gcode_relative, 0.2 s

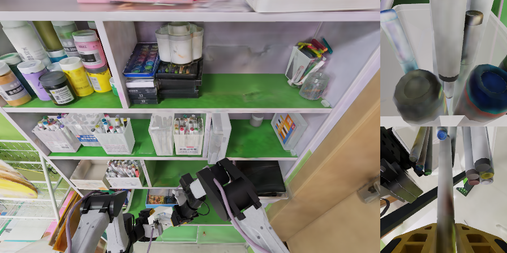R 318 61 -207, -28 50 -82, 36 -74 -57, 14. L 358 176 -302, 64 -52 -56, -75 -25 -61, 76. Camera 61 3 605, 73 1 -68, 1 -100 0

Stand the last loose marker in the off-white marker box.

T1 G91 G1 X13.5 Y8.6 Z-11.8 A0.5 B-0.6 C0.2 S9.9
T2 G91 G1 X0.0 Y0.0 Z0.0 A0.0 B0.0 C0.0 S34.1
